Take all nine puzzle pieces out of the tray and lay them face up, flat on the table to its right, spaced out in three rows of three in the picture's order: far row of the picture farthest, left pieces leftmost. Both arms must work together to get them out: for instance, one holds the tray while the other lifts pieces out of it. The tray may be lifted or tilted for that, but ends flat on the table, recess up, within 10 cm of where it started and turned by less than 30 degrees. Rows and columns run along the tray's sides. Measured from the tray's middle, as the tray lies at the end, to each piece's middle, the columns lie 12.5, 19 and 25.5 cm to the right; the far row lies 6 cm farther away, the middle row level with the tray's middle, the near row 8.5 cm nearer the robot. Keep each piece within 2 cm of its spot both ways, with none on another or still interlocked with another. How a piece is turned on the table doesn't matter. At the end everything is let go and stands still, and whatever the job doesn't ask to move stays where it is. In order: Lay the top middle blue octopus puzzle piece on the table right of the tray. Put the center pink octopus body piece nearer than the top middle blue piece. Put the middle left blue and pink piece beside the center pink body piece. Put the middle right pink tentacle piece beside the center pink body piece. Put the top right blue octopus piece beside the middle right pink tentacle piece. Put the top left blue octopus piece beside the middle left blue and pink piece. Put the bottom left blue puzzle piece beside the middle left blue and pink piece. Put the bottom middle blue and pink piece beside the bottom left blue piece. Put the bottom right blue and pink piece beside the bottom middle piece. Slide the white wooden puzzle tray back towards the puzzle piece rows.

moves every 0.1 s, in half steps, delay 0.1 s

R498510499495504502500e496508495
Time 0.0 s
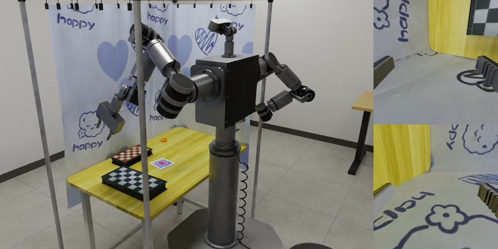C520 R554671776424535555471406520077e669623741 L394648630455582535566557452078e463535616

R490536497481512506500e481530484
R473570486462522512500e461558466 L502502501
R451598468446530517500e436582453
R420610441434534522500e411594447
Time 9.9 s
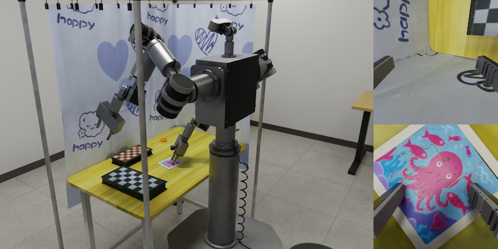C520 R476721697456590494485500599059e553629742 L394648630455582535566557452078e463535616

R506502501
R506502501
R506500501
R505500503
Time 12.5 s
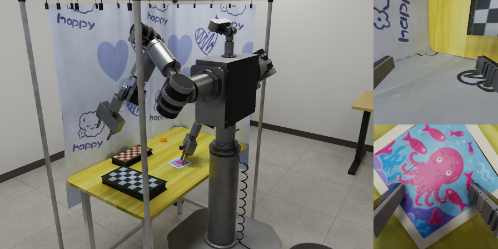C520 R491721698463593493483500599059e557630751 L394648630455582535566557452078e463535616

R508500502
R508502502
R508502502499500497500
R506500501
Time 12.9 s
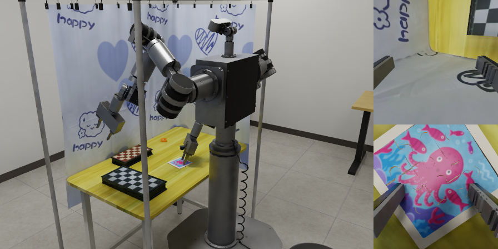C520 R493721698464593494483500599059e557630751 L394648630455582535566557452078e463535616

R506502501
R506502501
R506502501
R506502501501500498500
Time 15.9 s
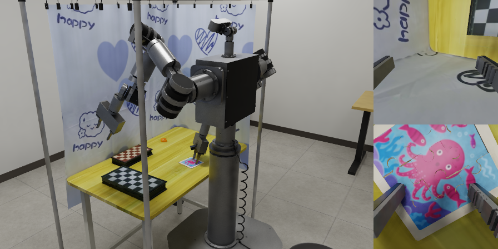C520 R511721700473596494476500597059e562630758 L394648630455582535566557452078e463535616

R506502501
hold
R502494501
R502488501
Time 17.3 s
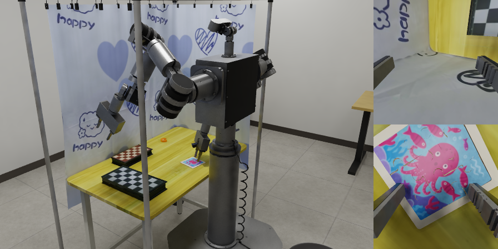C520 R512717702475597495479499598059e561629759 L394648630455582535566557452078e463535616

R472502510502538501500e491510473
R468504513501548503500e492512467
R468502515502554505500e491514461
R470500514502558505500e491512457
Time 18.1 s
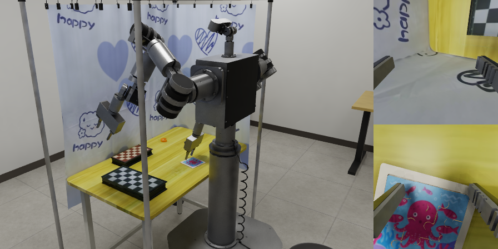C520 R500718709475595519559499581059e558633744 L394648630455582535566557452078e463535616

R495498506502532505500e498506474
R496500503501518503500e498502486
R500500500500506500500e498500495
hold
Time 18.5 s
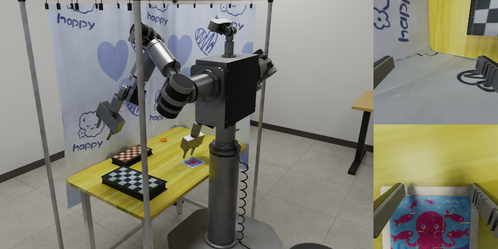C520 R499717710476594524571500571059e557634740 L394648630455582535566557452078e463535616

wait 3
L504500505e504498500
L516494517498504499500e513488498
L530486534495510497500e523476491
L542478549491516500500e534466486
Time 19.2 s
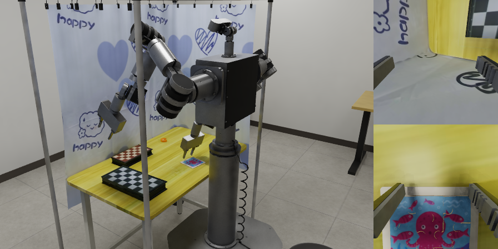C520 R499717710476594524571500571059e557634740 L398647634457583535566555449078e466532615

L550466560489520503500e543460482
L555452567490522506500e553454476
L557438568487524511500e560454471
L559424569485526519500e569454466
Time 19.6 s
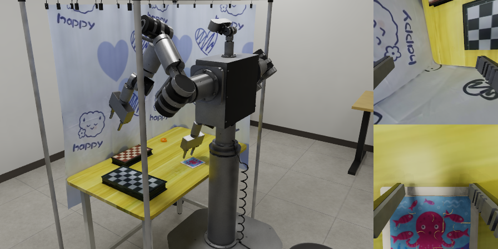C520 R499717710476594524571500571059e557634740 L410638648459585534553553434078e477524610

L554412569485528528500e573458464
L552400565487526534500e575464460
L551388563490522537500e573468455
L550378560489526542500e567472454
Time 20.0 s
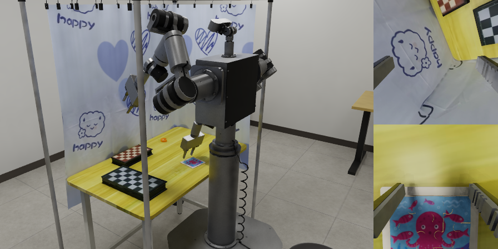C520 R499717710476594524571500571059e557634740 L422616662446577535526555420078e493516602

L550376555496520543500e568480456
L548380547498516542500e565488462
L546390537500514538500e556494466
L543408529504510531500e544496471
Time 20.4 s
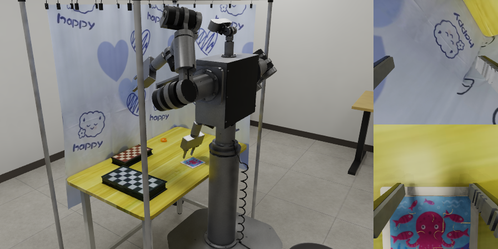C520 R499717710476594524571500571059e557634740 L431594672432561541500556417078e505512594

L534430522503508524500e531498480
L519460512502504514500e519500490
L507486504e506500497
hold
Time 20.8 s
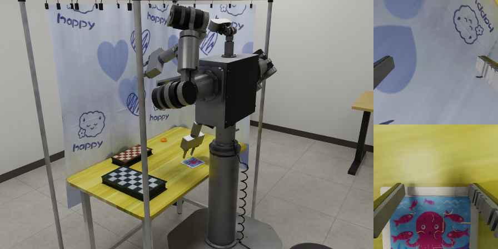C520 R499717710476594524571500571059e557634740 L437581675425549545488556418078e511512590

hold
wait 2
L499494502e501500498
L498480504502502505500e508500493
L497458505505506512500e520500483
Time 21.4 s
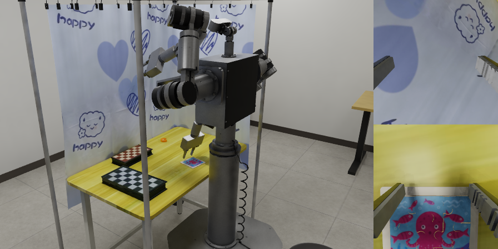C520 R499717710476594524571500571058e557634740 L437579676425547546486557419078e513512589

L496434507504512518500e531502475
L499416506504514522500e539504468
L504402502506514528500e549508462
L509388496504516531500e556514457
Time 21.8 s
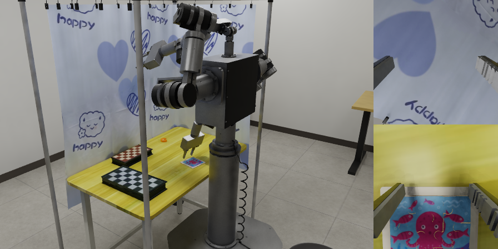C520 R499717710476594524571500571058e557634740 L437565677423535554471556422078e520513584

L515380488502516535500e562520451
L525378477501516537500e565528448
L535380464498514538500e570536444
L539384451496512538500e571544442
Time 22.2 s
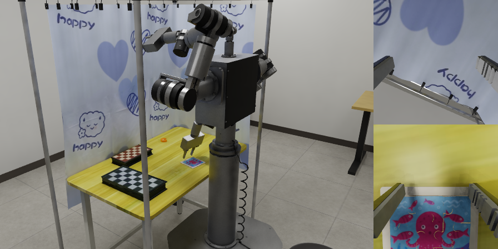C520 R499717710476594524571500571058e557634740 L442536673424512564446544428078e535520572

L543392439494508537500e570554444
L546404425492504537500e568564443
L548418412491500534500e565574444
L549432402491496531500e562582446
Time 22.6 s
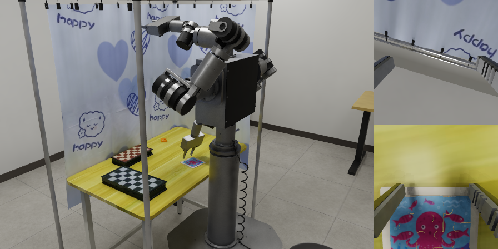C520 R499717710476594524571500571058e557634740 L451517659426496567434525429078e548531562

L545450388488492532500e549582440
L543464383492490525500e547594452
L540480381493488519500e540600462
L535494376493486517500e533604467
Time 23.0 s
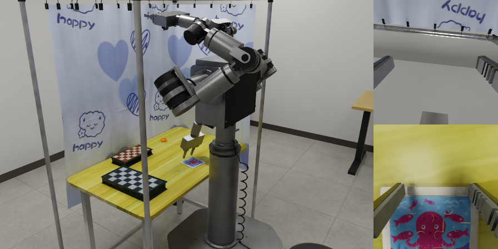C520 R499717710476594524571500571058e557634740 L460507635424486563436506423078e559550552

L529510380496486512500e525604474
L526522385498488508500e516600479
L522530392502488505500e509598482
L518536401504488502500e504592488
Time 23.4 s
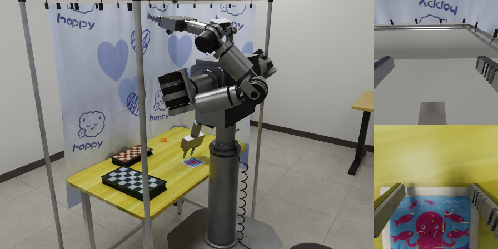C520 R499717710476594524571500571058e557634740 L466511609419482555444499417078e564572546

L515542411502490501500e498586495
L511546422503492499500e495576497
L508544437504494497500e492566498
L506538449504496497500e491554500
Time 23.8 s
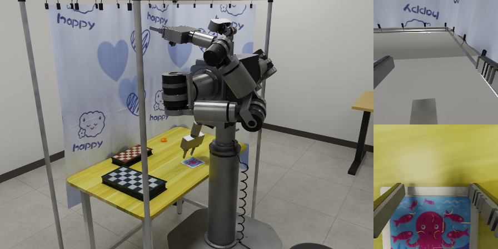C520 R499717710476594524571500571058e557634740 L469521589414482548450501413078e563590545

L504532462504496497500e493544501
L502524474e493532501
L500514487e496518500
L500504496e499506502
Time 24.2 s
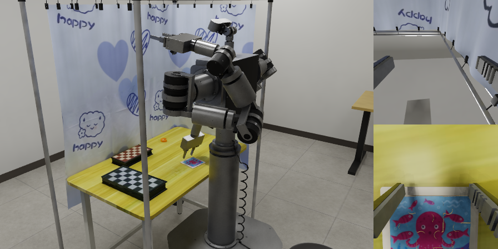C520 R499717710476594524571500571058e557634740 L469526584413482547452504412078e562598545

hold
hold
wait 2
L502498496502498501500e499504502
L507494486507496504500e496516503
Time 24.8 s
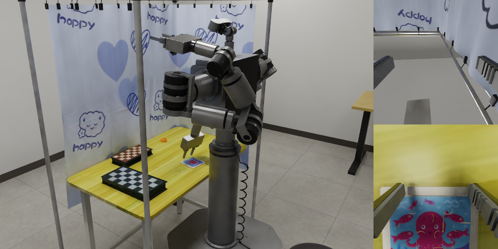C520 R499717710476594524571500571058e557634740 L469527583413482546452504412078e561600545

L514486473514494507500e492532503
L521478459520492513500e486548506
L532474447526488520500e479564510
L542472436533486524500e471578512
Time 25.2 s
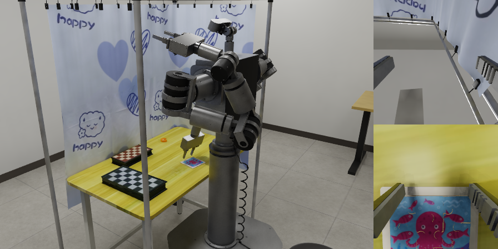C520 R499717710476594524571500571058e557634740 L474523575413467537457514411078e558609547

L553470424539486529500e462584516
L569472412545488535500e451590524
L582480403548488538500e441592530
L595490396551488545500e431592536
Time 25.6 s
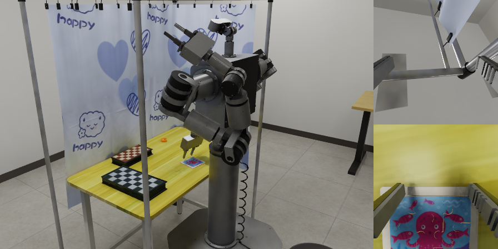C520 R499717710476594524571500571058e557634740 L486518558420442516460531414078e550625551

L608504392556490549500e419590543
L620522391555494554500e412582549
L628544393554494557500e403572556
L632566398554496560500e397562559
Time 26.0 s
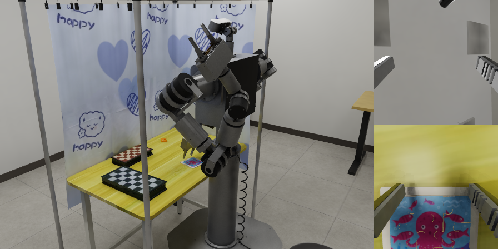C520 R499717710476594524571500571058e557634740 L514522532453415477446548431078e529644562

L631586408553496563500e393550562
L627606422548496563500e391536563
L619622436544496563500e393524562
L606634452540494561500e396512561
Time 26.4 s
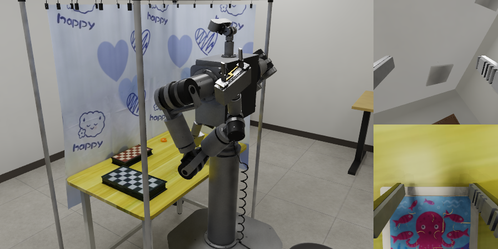C520 R499717710476594524571500571058e557634740 L541544514496418444425540447078e507653575

L591638468535494559500e402502557
L575636481530494554500e411494550
L560626493527494548500e423488543
L546612502522494541500e435484538
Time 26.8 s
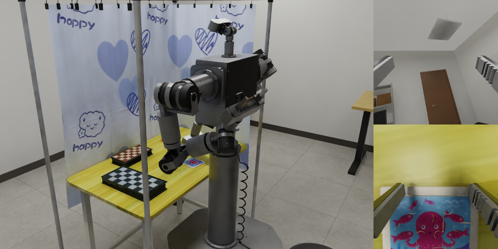C520 R499717710476594524571500571058e557634740 L557569510526436428415521451078e489653585

L533592506517494532500e448484531
L519566507512496524500e462488521
L509538505507496513500e477492510
L504514502e493498505
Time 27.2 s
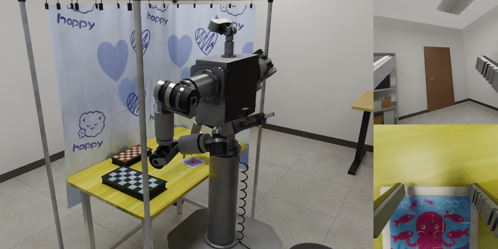C520 R499717710476594524571500571058e557634740 L564587510541452423414507449078e479650591

hold
hold
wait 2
L508514502501500507500e495498504
L528554510502496526500e481490515
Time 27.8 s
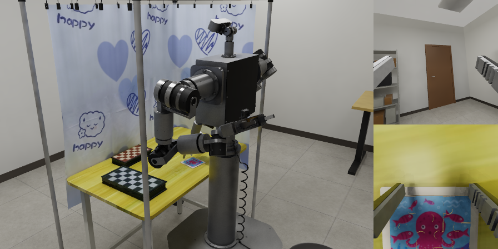C520 R499717710476594524571500571058e557634740 L564588511543453423414506449078e477650592

L551610527506488548500e460478529
L563668548510482568500e443466540
L553718575510474584500e432452548
L529756614512462594500e422436554
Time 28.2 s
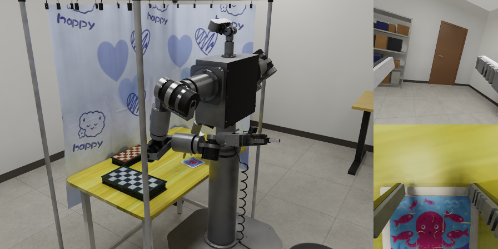C520 R499717710476594524571500571058e557634740 L577623522569487429429468437078e466641600

L489778659515452596500e419420555
L438778702518442595500e422408554
L389756740524434589500e428398548
L422636645516462547500e463438528
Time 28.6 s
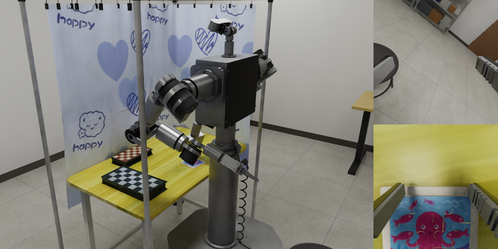C520 R499717710476594524571500571058e557634740 L565683564579551466498447415078e451624610

L403600652521464538500e467436524
L337626740529438556500e457402530
L307594763538434553500e461392527
L318540737538444540500e472402519
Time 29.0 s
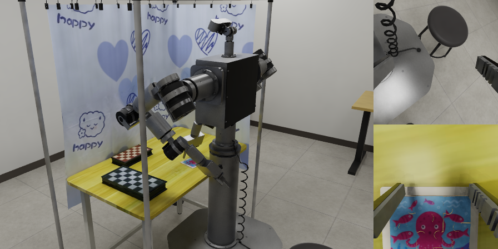C520 R499717710476594524571500571058e557634740 L536705609562578509546474415078e443606616

L342502695535454527500e480416512
L382482644529468517500e487438507
L432482582518484509500e494462503
L475492527505494503500e499486502
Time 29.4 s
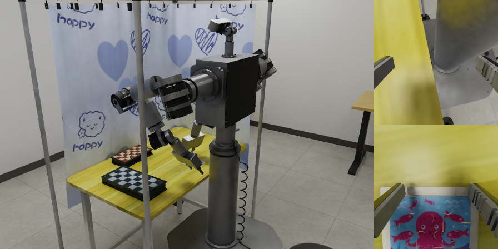C520 R499717710476594524571500571058e557634740 L510704641543581539568498427078e439592618

L496500503
hold
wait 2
L502504513502498501500e505506503
L506514546508490497500e510524503
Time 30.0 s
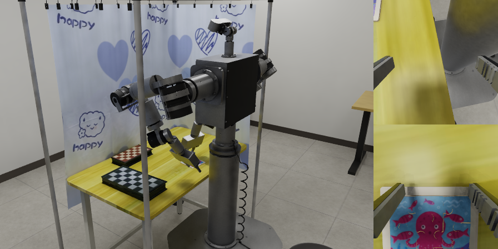C520 R499717710476594524571500571058e557634740 L509704642543581540569499428078e440592618

L508524583513480493500e515546501
L513528610518472491500e522562500
L510528624519466490500e530572498
L504526626517462489500e536574496
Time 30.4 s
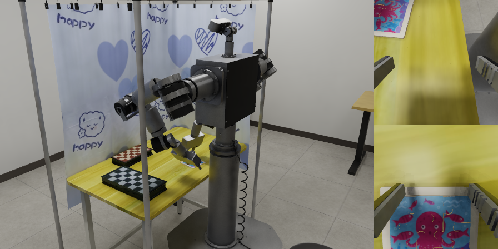C520 R499717710476594524571500571058e557634740 L510710666537572558583503444078e444604618

L498522616517460489500e538572493
L490518596515462488500e536564492
L487514568510470489500e531546493
L492508537505482494500e518526496
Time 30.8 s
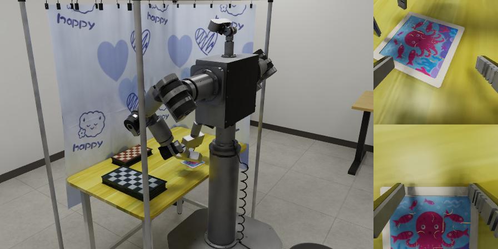C520 R499717710476594524571500571058e557634740 L508714687524563574595501469078e450616617

L498502512501494498500e506510497
hold
hold
hold
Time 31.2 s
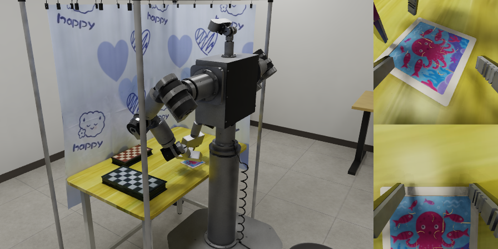C520 R499717710476594524571500571058e557634740 L508713689522562576596500472078e452618617

hold
L500500500500500500460
L500500500500500500460
L500500500500500500463
L500500500500500500478
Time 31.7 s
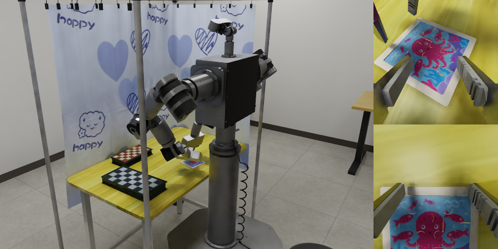C520 R499717710476594524571500571058e557634740 L508713689522562576596500472027e452618617

L500500500500500500493
hold
hold
hold
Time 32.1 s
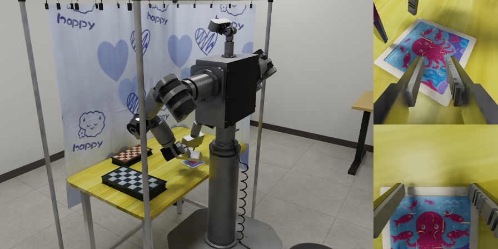C520 R499717710476594524571500571058e557634740 L508713689522562576596500472020e452619616

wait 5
L499512493e503510495
L499534479e509528487
L500538473e510530485
L503520486e506516492
L502504496
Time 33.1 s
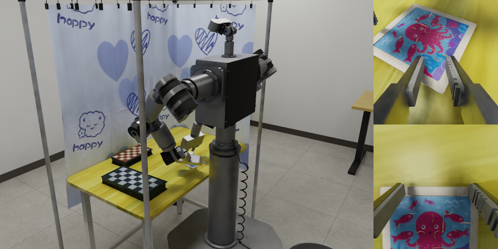C520 R499717710476594524571500571058e557634740 L508719686523562576596500472020e454622615

hold
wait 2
L499504497e501504498
L496512491e503508495
L497512489e503510495
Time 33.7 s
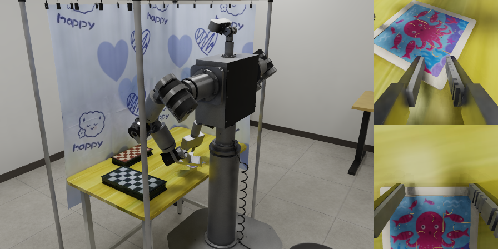C520 R499717710476594524571500571058e557634740 L508719685523561576596500472020e454623614

L501506494e502506496
hold
hold
hold
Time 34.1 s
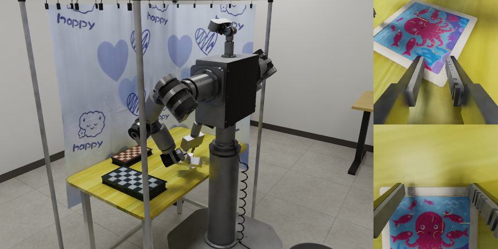C520 R499717710476594524571500571058e557634740 L508720685523561576596500472020e454624614

hold
R500500500500500500460
R500500500500500500460
R498500499500500500471
R500500500500500500485
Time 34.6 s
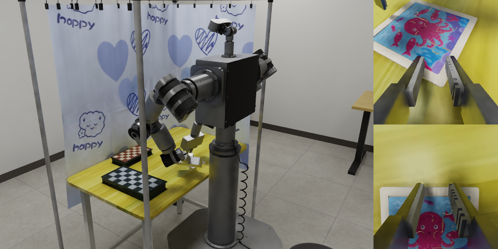C520 R499717710476594524571500571017e557634740 L508720685523561576596500472020e454624614

hold
hold
hold
hold
